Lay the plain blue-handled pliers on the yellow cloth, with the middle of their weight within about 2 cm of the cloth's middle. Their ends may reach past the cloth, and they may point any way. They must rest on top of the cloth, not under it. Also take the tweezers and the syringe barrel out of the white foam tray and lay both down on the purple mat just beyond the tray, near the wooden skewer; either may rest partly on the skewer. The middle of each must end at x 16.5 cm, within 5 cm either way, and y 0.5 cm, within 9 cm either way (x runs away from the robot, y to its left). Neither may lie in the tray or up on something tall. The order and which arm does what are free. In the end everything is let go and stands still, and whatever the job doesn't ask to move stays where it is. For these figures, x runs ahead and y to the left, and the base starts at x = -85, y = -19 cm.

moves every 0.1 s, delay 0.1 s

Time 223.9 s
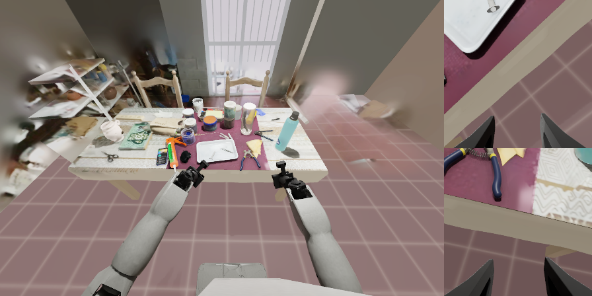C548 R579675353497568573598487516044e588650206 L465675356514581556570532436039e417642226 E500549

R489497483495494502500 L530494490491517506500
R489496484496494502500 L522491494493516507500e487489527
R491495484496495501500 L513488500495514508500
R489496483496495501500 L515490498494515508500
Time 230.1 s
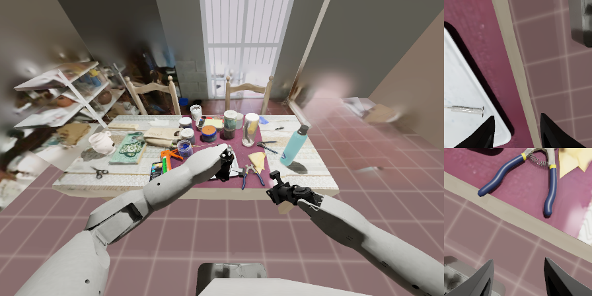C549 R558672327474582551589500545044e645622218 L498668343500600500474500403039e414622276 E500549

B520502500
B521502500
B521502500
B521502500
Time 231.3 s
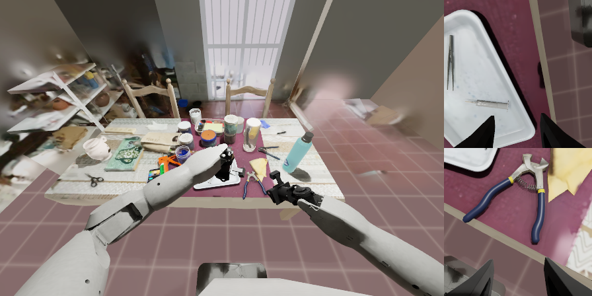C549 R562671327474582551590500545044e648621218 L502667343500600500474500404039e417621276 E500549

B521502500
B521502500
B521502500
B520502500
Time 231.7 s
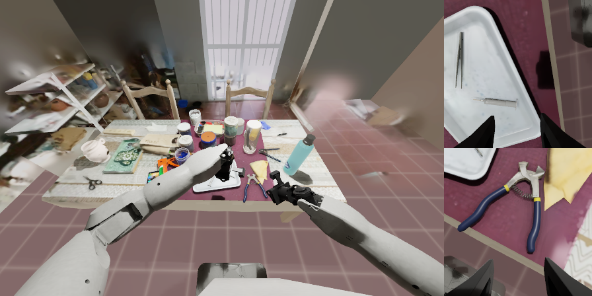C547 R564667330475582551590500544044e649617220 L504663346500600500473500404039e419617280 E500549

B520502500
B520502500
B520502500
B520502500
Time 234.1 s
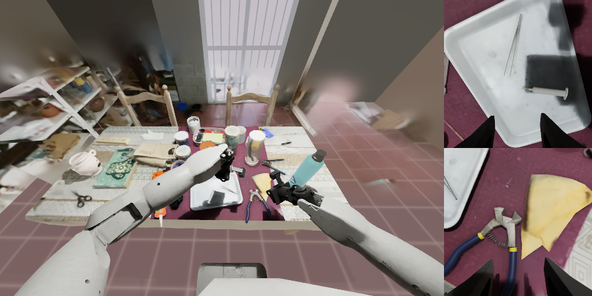C549 R561670326474582551589500546044e648620218 L500666341500600500475500403039e417620274 E500549

R500509497499500499500 L504511498500503500489
R500517494498500499500 L507522497500506500489
R500526491497501498500e504495506 L511534494500509501493
R501528491496501498500e505494508 L512537491499510501500e506502502
R503523494497501498500 L512533492499509500500e504498505
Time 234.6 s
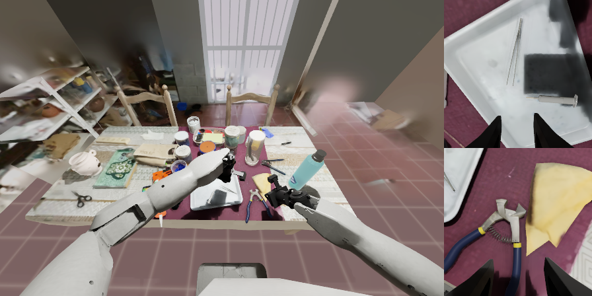C549 R559678322475584548589501545044e647620219 L503675341500600502467502406028e418622273 E500549

R508513503 L506522496499506500500
R503513499499501499500e504495507 L503511507502504500500
R501513496e505493510 L504511504501505500500
R502510498498500499500 L506512500500504500500
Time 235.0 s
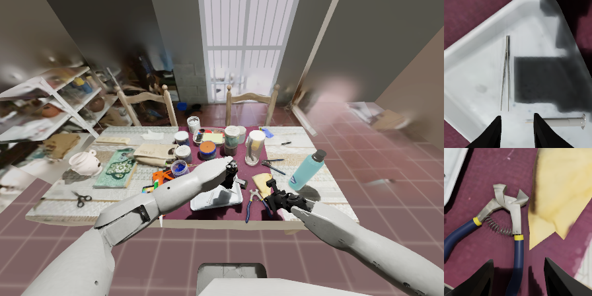C549 R559685320476586546590501544044e648619220 L506685339500600500459500409028e420623273 E500549

R507504505 L505511497500503500500e502497505
R504504502 L503509498500503500500e500495506
R501506499499501499500e504494508 L501507499
R501506498e505492510 L499504505501502501500
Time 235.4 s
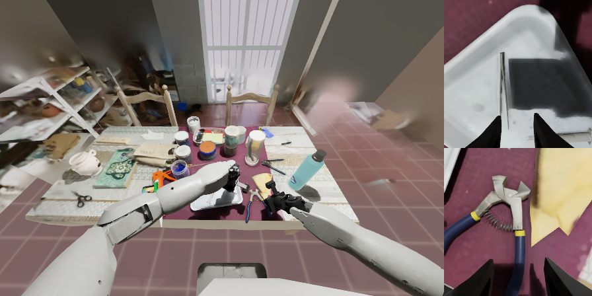C549 R560688320478586545590500543044e649618222 L508690336500600499454499411028e421623274 E500549

R503504501 L501506503
R506501505 L503506500500502500500
R504502502 L502504499
R502501501
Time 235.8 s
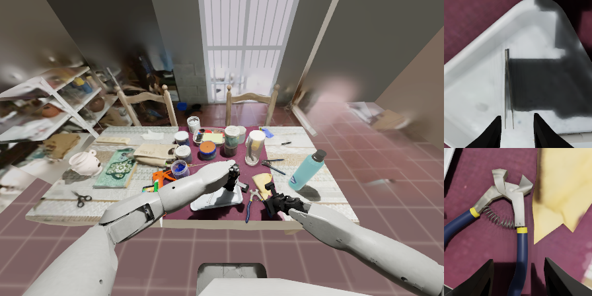C549 R560690319478587545590500543044e650617224 L508691338499600501453500412028e422623275 E500549

hold
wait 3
R501510503 L500510504
R500520506 L500519508
R500527507 L500524507499499500500
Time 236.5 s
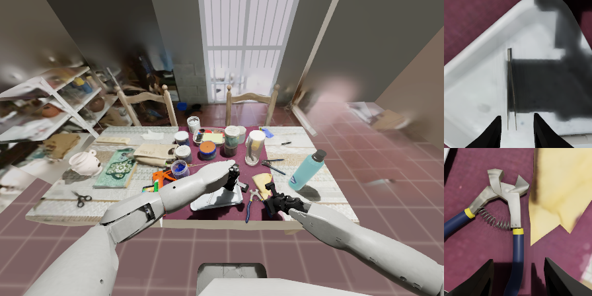C549 R562692321479587545590499543044e649617224 L508693340499600501452501412028e423623275 E500549

R494527505 L501523505
R496521503 L502520501
R498516502e496503507 L502517499
R498511501e499500507 L502512498
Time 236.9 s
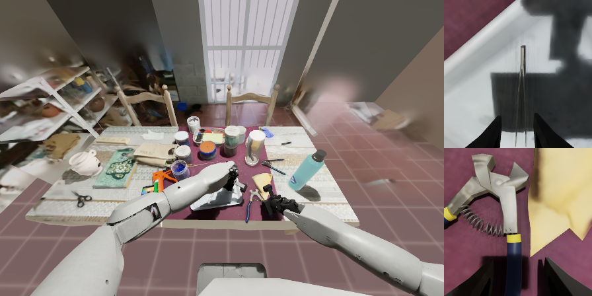C549 R561702322479587545590500543044e646620226 L508702343499600501453501412028e427625274 E500549

R499507502 L502509498
R501505503 L501507498
R500504502 L501505499
R499502500 L501503499
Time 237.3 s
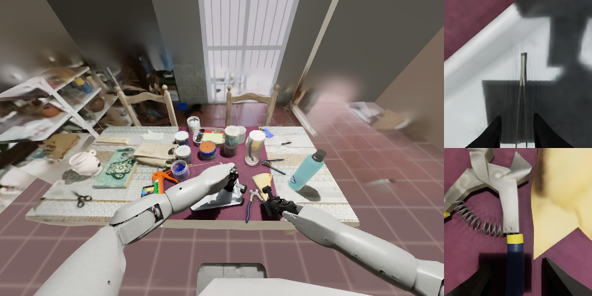C549 R561705322479587545590499543044e646620227 L508704343499600501453500412028e428626274 E500549

R497500500 L501502499
R497500500 L501501499
R497500500
R498499500500500500460 L501500499500499500472
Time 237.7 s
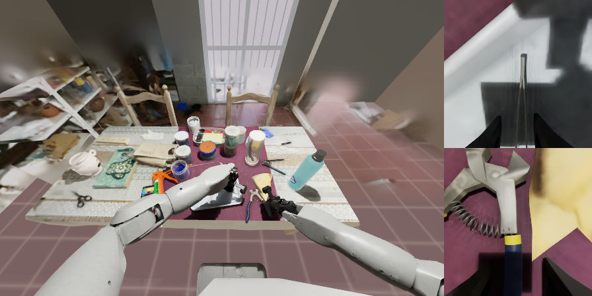C549 R561705322479587545590499543044e645621227 L508705343499600501453500412028e428626274 E500549

R499499501500500500460 L501500499500499500472
R500500500500500500471 L501500499500500500485
R501500500500501499482
R501500500500500499482
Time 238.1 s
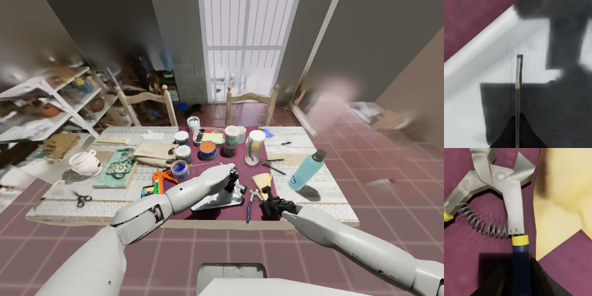C549 R560705322479587545590500543020e645621227 L508705342499600501453500412003e428626274 E500549

R500500500500500500482
R501490501 L499490500
R501480501 L499480500
R500468506 L495468504
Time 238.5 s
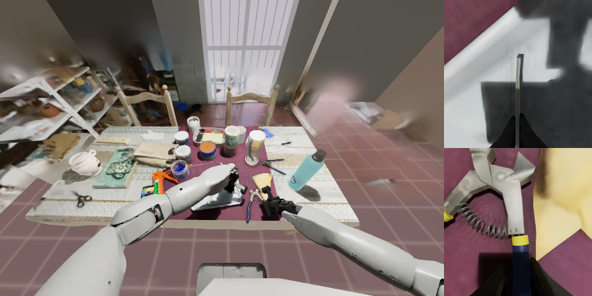C549 R561705321480588544590499543020e645620227 L509704341499600500452500412003e428626274 E500549

R499458514 L490463509
R498468514 L491472512
R497482510e504493508 L494486510
R497495502e503496505 L498498503
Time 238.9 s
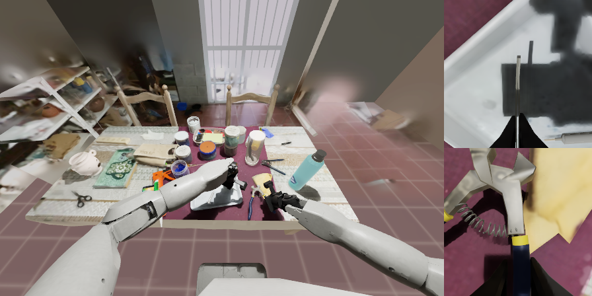C549 R562694324480588544590499543020e648618228 L507693344500600501452500412003e424623276 E500549

R497496501 L499502499
R498495503 L499501498
R498493505
R498495503
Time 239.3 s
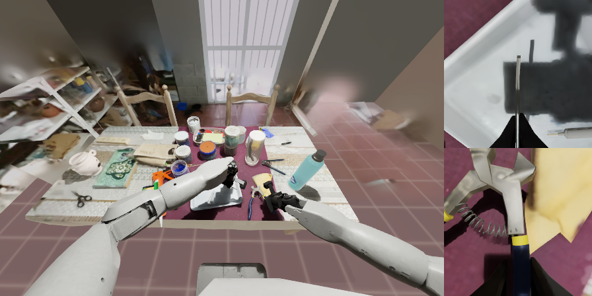C549 R561695324480588544590499543020e648617229 L507692344499600501453501412003e424622276 E500549

R498497501
R498498501
hold
hold
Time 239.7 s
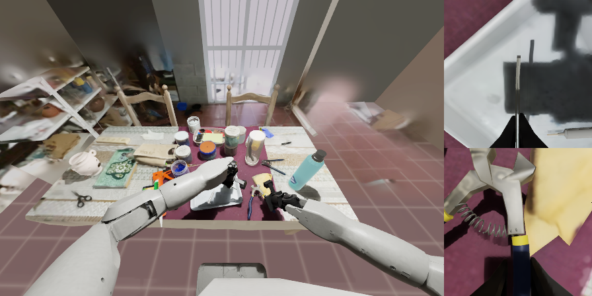C549 R561694324480587544590499543020e648617229 L507692344499600501453501412003e423622276 E500549

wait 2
R502499504 L490500509500495500497
R505499509 L481499517500490500497
R509499515500501499490 L472499525500486500497
R512499518 L467499527501486500497
R511498518500502499490e502494513 L469500526501486500497
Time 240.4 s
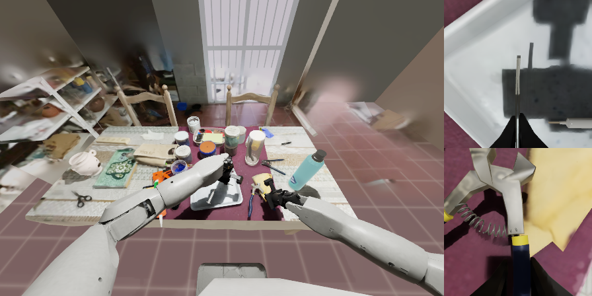C549 R563693328480587544590499543020e648616231 L500692350500600500465500406003e422621276 E500549

R510497520e502492515 L470501524500486500497
R512496524 L471503524500486500497
R516496527501502499490 L472503525500487500497
R516498525 L471504525500486500497
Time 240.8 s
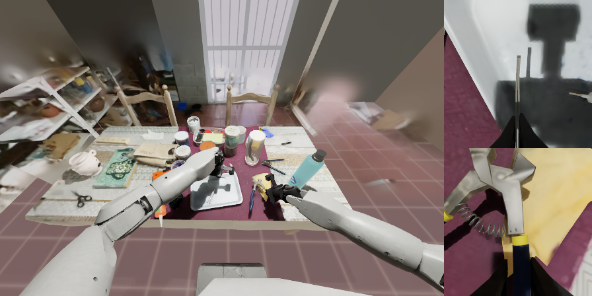C549 R565693335480587544591500541020e648615235 L488692360500600501483501401003e421620276 E500549

R512500521500502499490 L473505524500487500497
R510501518 L477505521500488500497
R506501514e501494512 L485504515500492500497
R504501511e502493512 L490504512500494500497
